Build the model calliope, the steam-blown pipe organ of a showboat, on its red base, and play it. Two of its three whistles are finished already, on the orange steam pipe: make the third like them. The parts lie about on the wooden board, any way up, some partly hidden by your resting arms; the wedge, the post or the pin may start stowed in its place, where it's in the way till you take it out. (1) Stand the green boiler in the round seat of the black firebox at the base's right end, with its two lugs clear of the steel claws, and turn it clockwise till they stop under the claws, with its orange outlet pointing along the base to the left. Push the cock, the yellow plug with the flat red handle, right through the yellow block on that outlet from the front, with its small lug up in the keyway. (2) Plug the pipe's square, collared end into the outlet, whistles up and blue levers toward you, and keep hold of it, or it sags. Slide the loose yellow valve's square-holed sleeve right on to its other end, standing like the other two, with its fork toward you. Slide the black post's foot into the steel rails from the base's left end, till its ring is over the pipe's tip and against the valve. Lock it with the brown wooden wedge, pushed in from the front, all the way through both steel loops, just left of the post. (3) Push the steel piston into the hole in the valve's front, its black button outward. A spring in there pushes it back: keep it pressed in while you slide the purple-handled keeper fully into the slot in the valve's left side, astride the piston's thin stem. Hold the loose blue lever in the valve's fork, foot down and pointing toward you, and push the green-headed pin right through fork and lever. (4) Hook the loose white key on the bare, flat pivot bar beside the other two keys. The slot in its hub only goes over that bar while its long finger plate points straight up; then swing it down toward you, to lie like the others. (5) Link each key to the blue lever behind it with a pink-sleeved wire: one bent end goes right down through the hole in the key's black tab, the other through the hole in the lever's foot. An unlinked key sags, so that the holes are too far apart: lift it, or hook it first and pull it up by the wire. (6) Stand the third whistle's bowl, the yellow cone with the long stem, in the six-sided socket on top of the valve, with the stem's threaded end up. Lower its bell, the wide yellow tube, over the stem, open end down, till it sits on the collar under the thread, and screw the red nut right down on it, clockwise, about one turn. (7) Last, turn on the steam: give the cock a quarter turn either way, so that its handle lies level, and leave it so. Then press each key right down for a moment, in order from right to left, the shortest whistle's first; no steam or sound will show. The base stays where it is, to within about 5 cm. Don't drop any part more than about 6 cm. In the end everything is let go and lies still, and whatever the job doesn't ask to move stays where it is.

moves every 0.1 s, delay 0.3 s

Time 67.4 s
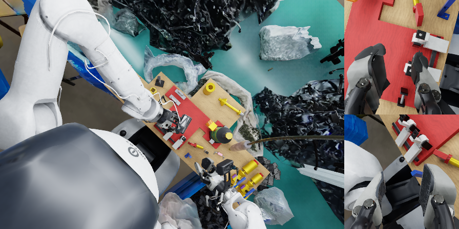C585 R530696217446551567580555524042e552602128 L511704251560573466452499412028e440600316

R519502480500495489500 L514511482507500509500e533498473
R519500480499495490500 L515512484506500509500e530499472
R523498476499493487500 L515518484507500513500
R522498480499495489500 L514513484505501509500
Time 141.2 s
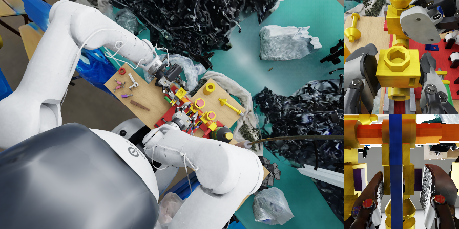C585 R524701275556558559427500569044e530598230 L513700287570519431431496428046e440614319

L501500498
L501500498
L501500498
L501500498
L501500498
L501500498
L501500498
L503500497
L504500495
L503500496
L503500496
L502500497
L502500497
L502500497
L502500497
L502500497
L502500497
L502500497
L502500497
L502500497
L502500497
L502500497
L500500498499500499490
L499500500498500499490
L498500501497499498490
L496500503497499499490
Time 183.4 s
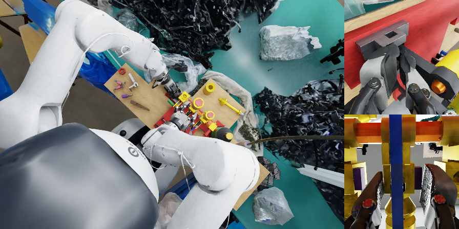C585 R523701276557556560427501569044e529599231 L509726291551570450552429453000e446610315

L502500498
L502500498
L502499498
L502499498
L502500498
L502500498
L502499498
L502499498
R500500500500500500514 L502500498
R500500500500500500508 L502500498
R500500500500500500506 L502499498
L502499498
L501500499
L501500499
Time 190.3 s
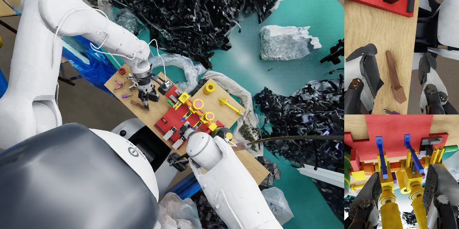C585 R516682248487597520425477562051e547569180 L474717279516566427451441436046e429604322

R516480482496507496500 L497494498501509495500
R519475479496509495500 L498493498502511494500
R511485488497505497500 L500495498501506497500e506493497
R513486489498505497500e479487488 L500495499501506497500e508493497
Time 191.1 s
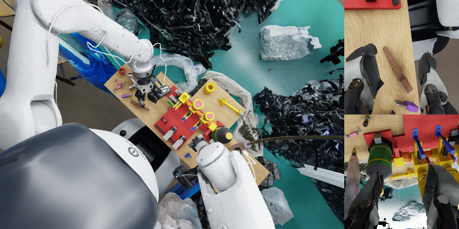C585 R527667235497600509435491576051e537561164 L472713279506568427430451448046e428602321

R522485484498508495500e469488490 L498496500501510495500e510491495
R529480481498510493500 L496496501502511495500
R519487489500506496500 L498497501501506497500
R519489491501506496500e478493496 L500497500501506497500
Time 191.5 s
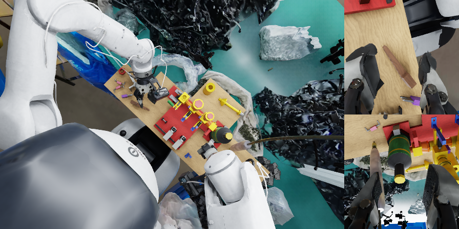C585 R534662228504600506443497582051e528556158 L470712279502569428421457456046e428600321

R525488486500508495500e473492498 L497497501502510495500e510491495
R532485482499511493500 L497496501502511494500e512489493
R520491490500507496500 L497498502502507497500
R521493491501506496500 L497500502501506497500
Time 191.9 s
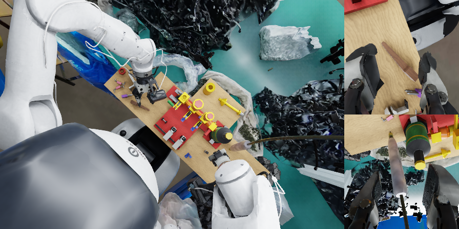C585 R543656223511599504451502587051e520554155 L469711280497571430414462465046e429599321

R528493488501507494500e484496501 L496500502502509496500
R534491485502509493500e483495503 L497499502502511495500e511491493
R522494490501506496500 L499498500501507496500e515490491
R523498492502506496500 L496501503502507497500
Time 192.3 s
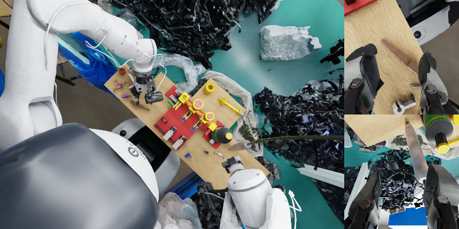C585 R552653218518598502461505592051e514553153 L467710281492574433408468475046e432596319

R530500491502507495500 L494502504502509496500
R535500488502509494500e502499505 L494502503502511495500
R522500492502505497500e498498506 L498500501501506497500e508495495
R522505494502505497500 L498501501501506497500e509495495
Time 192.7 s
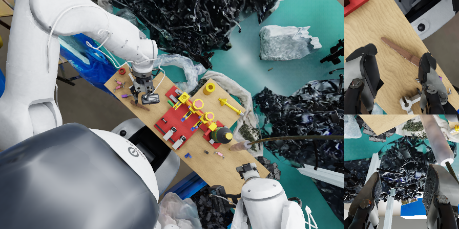C585 R563651214526597502470506595051e511552153 L466711282489576436404474486046e435593317

R530508494502506495500 L494504505502510496500
R535511493503507494500 L493505505502511495500
R520508495502504497500 L496503502501506497500
R518512497501504497500 L495504502501507497500
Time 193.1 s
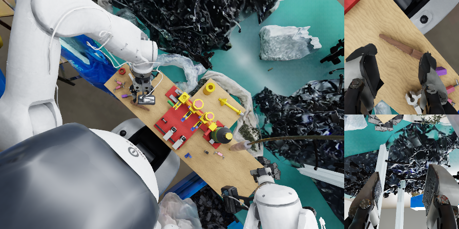C585 R574652211532595503478505597051e512552155 L464712283486578439402480498046e437592316

R526517500502505495500 L493506505501510495500
R530522499502506495500 L492508505502511495500
R517515498501504498500 L495505502501506498500
R515518501499504498500 L494506502501506498500
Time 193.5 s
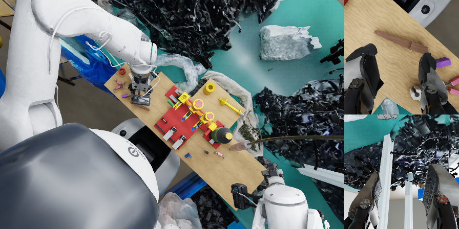C585 R585655210540592503484503599051e518553157 L462713285483581443401486510046e437592316

R520523505498505495500 L491510505502509496500
R520527505498505495500 L490511505502510495500
R512520503499503497500 L493507503500507497500
R509517504498503497500 L494507503500505498500
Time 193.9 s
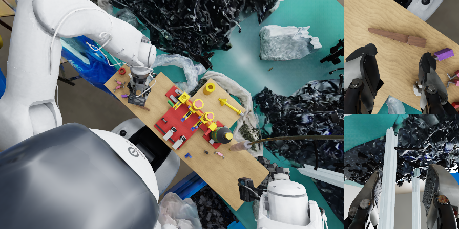C585 R594662210546589501491503600051e526555162 L459716287481583447403491521046e437592316

R508515506497504497500 L495508504501505498500
R507515506496503498500 L495508503501505498500
R506512505497502498500 L496506502501504498500
R505510503498502498500 L496505502501503499500
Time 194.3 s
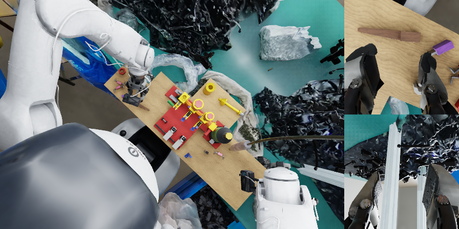C585 R599670212551586496497506600051e534558170 L457719289480585451405496531046e437593316

R503507502 L497503501
R503506502499502499500e500502514 L497503501500502499500
R503505502498502498500e500502516 L497504501
R503505501498502498500 L497504501500502499500
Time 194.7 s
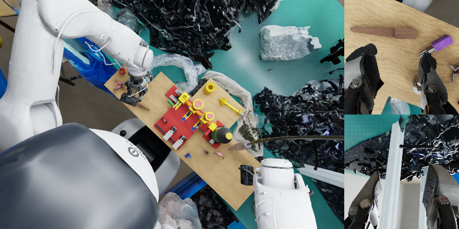C585 R602674213553584492501509600051e538561177 L455722290479586453407497536046e437594316

R502506502498502499500 L497504501500503499500
R502506503 L497504501
R502504502 L498503501501501499500
R501502501 L499502501
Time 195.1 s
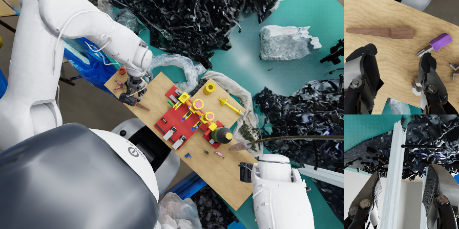C585 R602676214554583489504511599051e538562181 L454723291479586454408499539046e437595317

Re497500506
Re497499506
hold
hold
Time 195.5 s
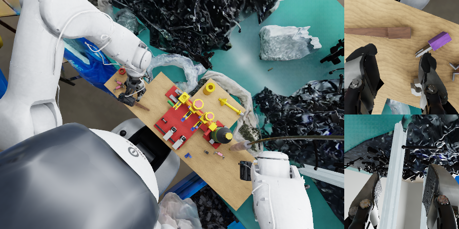C585 R603677215554583488504512599051e539563183 L454724291480587455408500540046e437595317

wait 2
L499504494502500506500
L498508489503499510500
L501508488502500509500
L500508492501500505500
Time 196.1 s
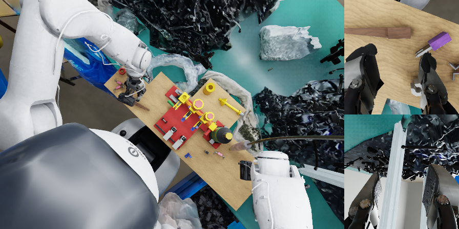C585 R603677215554583487504512599051e538563184 L453724291478587455408498540046e438595316

L500508494
L498507494
L500504496
L500504496
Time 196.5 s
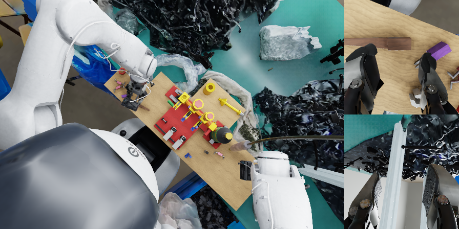C585 R603678215554583487504512599051e538563184 L453727288470585458409488539046e443599314

L499506496
L499507496
L499506496
L501503497
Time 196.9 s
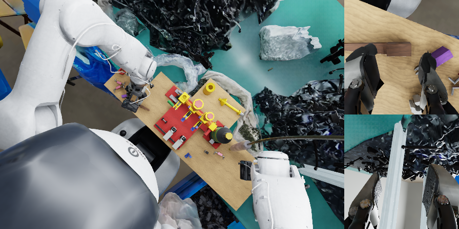C585 R603678215554583487504512599051e538563184 L452729286470585458409487539046e444600315

L502501498
L502500499
hold
hold
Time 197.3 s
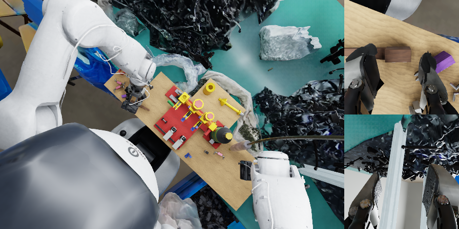C585 R603678215554583487504512599051e538563184 L451731286470585458409487539046e444602315

L501500499500500500460
L501500499500500500460
L500500500500500500466
L500500500500500500471
L500500500501500500471
L500500500501500500471
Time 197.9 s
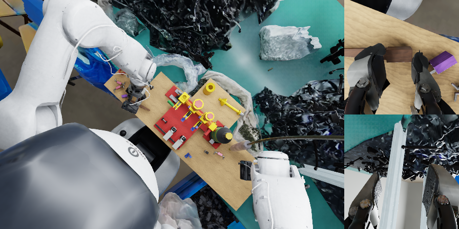C585 R603678215554583487504512599051e538563184 L451731285470585457409487539029e444602315

hold
hold
hold
hold
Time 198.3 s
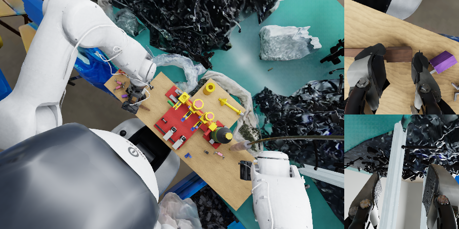C585 R603678215554583487504512599051e538563184 L452731285470586458409487539029e444601315

L500493500
L500486500
L500482501
L500482501
L502488500500497500490
L505494498500495500490
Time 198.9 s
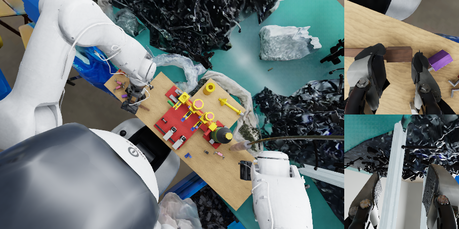C585 R603678215554583487504512599051e538563184 L452728285470586458409487539029e444599314

L508496496500491499490
L512495495500488498490
L515495494500485498490
L517495492500482498490
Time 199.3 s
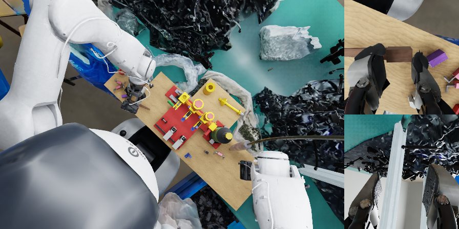C585 R603678215554583487504512599051e538563184 L453723284472586457407487534029e441595314

L518496491500482498490
L518496492500482498490
L518497492501482498490
L518498492501482498490
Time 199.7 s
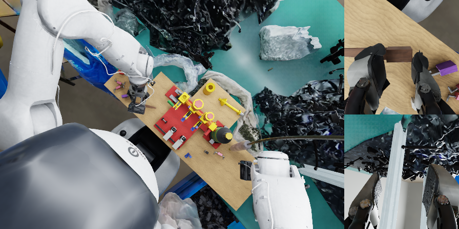C585 R603678215554583487504512599051e538563184 L459722281485587452401490512029e437594316

L518500491500482498490
L518501491500482498490e487507507
L517502490500482498490e488509507
L517503489499481497490
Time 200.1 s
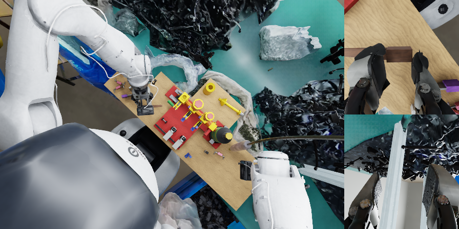C585 R603678215554583487504512599051e538563184 L467721278500587451401492485029e433594318

L517505490500482498490
L516506491500482498490
L516506491500483498490
L512506491500485499490
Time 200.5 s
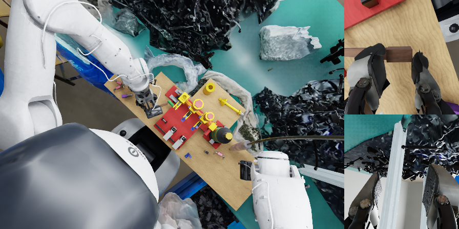C585 R603678215554583487504512599051e538563184 L474722275516587454409495459029e429597320

L510505492500489499490
L508505494499492499490
L507504496499493499490
L506504498500493499490
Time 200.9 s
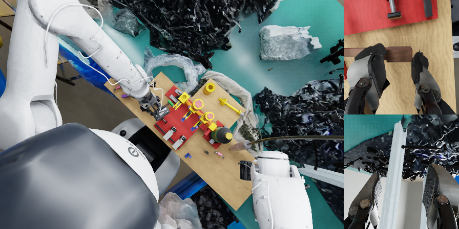C585 R603678215554583487504512599051e538563184 L481724272528587460421498439029e429601321

L506504497500494499490e507502498
L505504496500494499490e510501497
L504504497500494500490
L501503498500496500490
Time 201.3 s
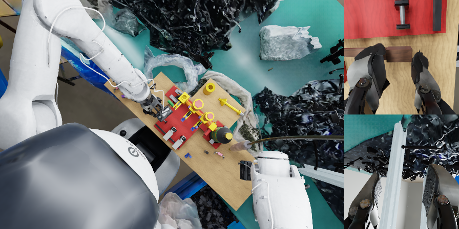C585 R603678215554583487504512599051e538563184 L484726271534587463428499431029e430604322

L501502499
hold
hold
hold
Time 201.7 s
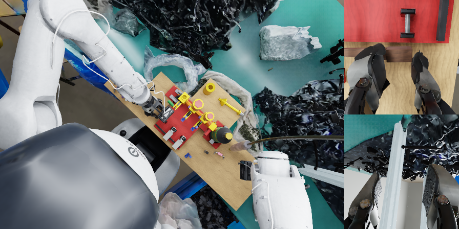C585 R603678215554583487504512599051e538563184 L485727270536586465432499426029e432605321

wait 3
L500499503500502501490
L499498505500503501490
L501498506
L500500504
L501501503e508495496
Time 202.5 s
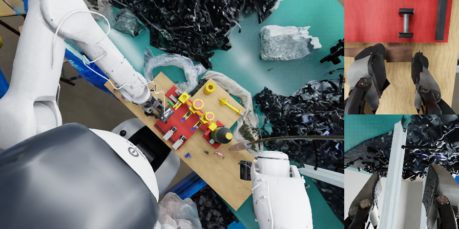C585 R603678215554583487504512599051e538563184 L485727270535587465431498428029e432605321

L501501503e509494496
L501500504
L501500504
L502500505
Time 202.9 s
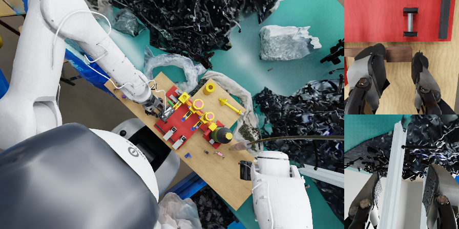C585 R603678215554583487504512599051e538563184 L486727271535586464430498428029e433604320

L503500506
L504500506
L504500505e507495496
L503499504e506495496
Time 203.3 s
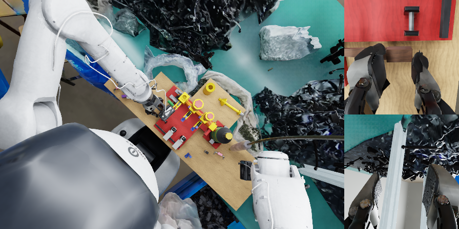C585 R603678215554583487504512599051e538563184 L486727271534587464430498428029e435603320

L502499504
L502499503
L502499503
L502499503
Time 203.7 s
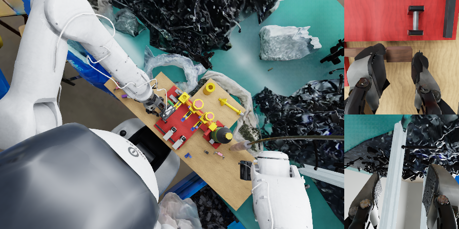C585 R603678215554583487504512599051e538563184 L487727272534587464430498428029e436602319

L502499503
L502499503
L502499503
L501499502
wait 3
L503500503
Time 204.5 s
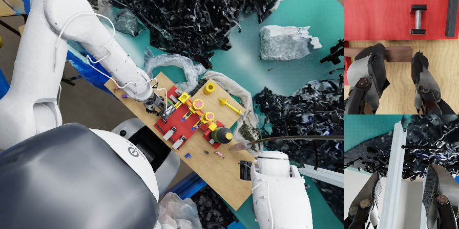C585 R603678215554583487504512599051e538563184 L487727273535587464430498428029e436602319

L504500505
L505500505
L505500503501500500490
L505500503
L504500503501500499490
L503500502
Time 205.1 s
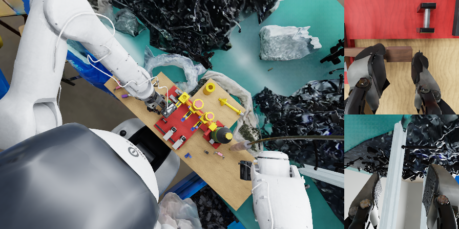C585 R603678215554583487504512599051e538563184 L488727275535587465431499428029e436602319

Le505497497
Le505497497
hold
L502500502
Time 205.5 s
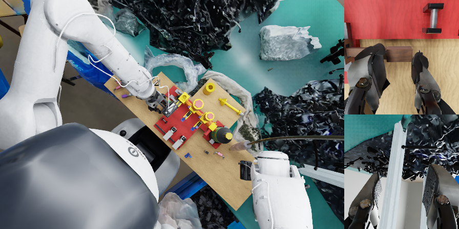C585 R603678215554583487504512599051e538563184 L489727276536587466431500428028e437602319

L504500504
L505500505
L505500504
L505500504
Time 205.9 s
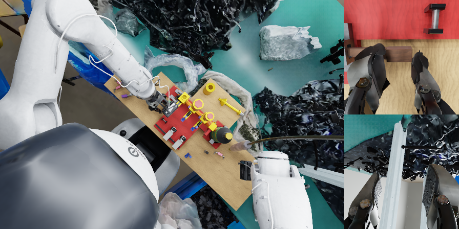C585 R603678215554583487504512599051e538563184 L490727276536587466431500428028e438601318

L505500504
L503500502
Le505498498
Le504498498
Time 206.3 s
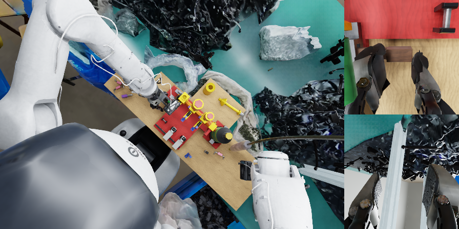C585 R603678215554583487504512599051e538563184 L492727279536587466431500428028e438601318

hold
hold
hold
hold
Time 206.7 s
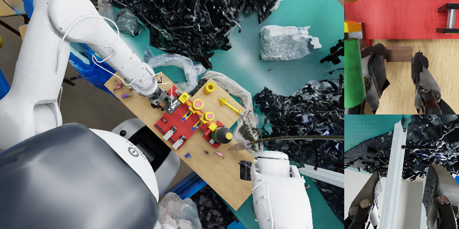C585 R603678215554583487504512599051e538563184 L493727279536587466431501428028e439600317

L500500499500500500514
L500500500500500500508
L500500500500500500506
hold
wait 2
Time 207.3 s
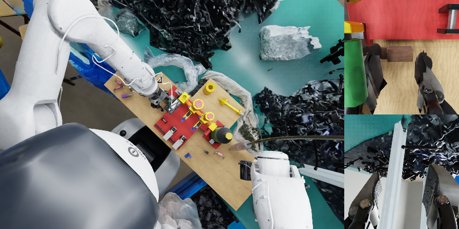C585 R603678215554583487504512599051e538563184 L493727279536587466431501428037e439600317

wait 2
L496494502
L494488504
L492484507
L492484507
L495490505
L497497502
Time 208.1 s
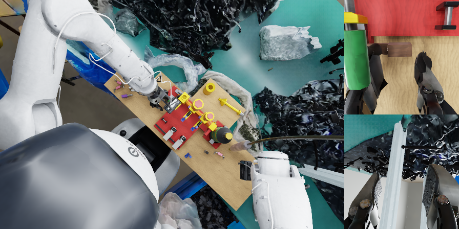C585 R603678215554583487504512599051e538563184 L492724280536587466431501428036e437598317

L498500500
hold
hold
hold
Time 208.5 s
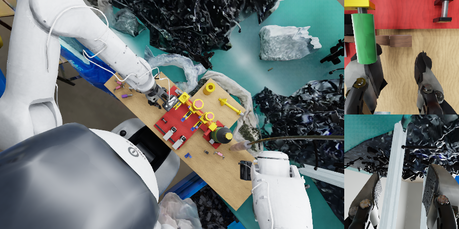C585 R603678215554583487504512599051e538563184 L490720281536587466431501428036e434594318

L493496503498498499463
L488491506496497498463
L481484509495495496476
L476478511493493494500
L468472512492490491500
L463467513492489490500
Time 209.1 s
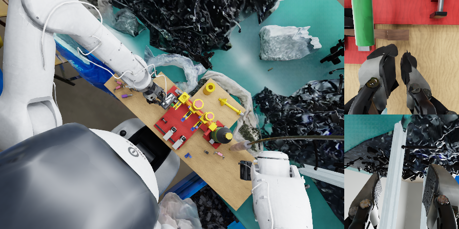C585 R603678215554583487504512599051e538563184 L487718283539585464433500426002e428593319

L460466509493489488500
L461466506494489486500e416493484
L464475499496489485500e427501481
L470482495497488484500
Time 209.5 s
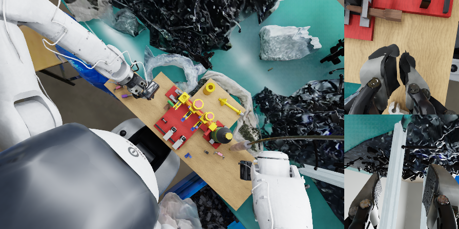C585 R603678215554583487504512599051e538563184 L474706287554574461442500419000e406588319

L479500489498488486500
L487515485499487487500
L501524482501489490500
L510529484502490494500
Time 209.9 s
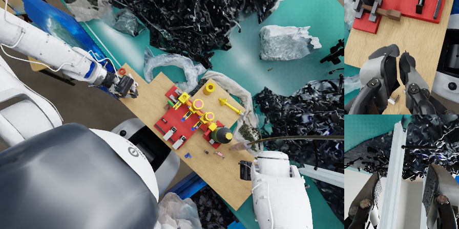C585 R603678215554583487504512599051e538563184 L461697287574558468455508411000e380590314

L517526488503491495500
L520524493505491496500e437591420
L527523497508491495500e470580433
L530520493507494495500
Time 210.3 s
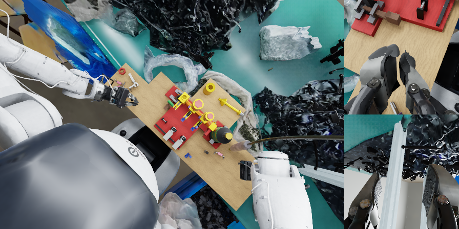C585 R603678215554583487504512599051e538563184 L462707279584550479467516407000e363613307

L529521493508497496500
L529522493509498497500
L527520494508499498500
L517512496504499498500
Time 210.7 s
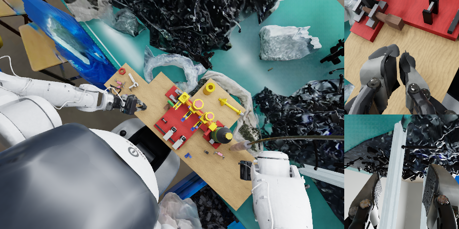C585 R603678215554583487504512599051e538563184 L471717277588547492477528407000e350642283

L514510497504500499500
L514511497506500499500
L514510497505500499500
L511509498504501499500
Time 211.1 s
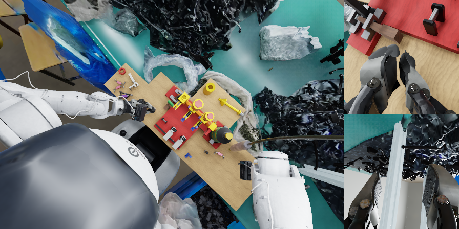C585 R603678215554583487504512599051e538563184 L480723275589545498479538410000e354656276

L509507499504501499500
L505504499
L504503499
L505504499502500500500
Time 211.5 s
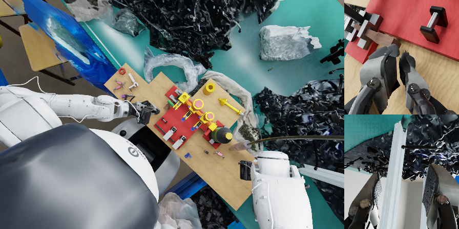C585 R603678215554583487504512599051e538563184 L485727274590544500478544413000e358662274

L506505499503500500500
L506505499502501499500
L506504499502501499500
L503503500
